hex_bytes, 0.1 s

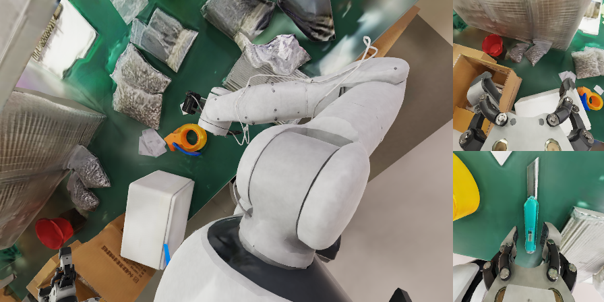R -161 721 33, -19 98 7, 37 1 93, 47. L -549 384 -395, -75 54 37, 45 1 89, 120. Camera 749, -20 97 -16, 98 20 0

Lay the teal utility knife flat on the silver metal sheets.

7F07FA8278008008009D0800800800800800800000
